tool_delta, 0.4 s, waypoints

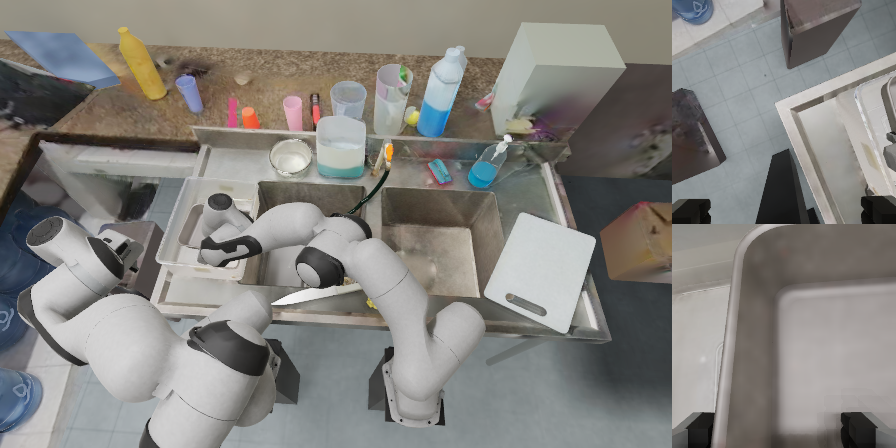R -441 1150 579, -35 94 -3, 20 10 98, 62. L -554 882 332, 0 100 0, 43 0 90, 78. Camera 1195, 0 87 50, 100 0 0

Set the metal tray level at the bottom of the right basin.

R501500496500500500438 L500500500500500500500
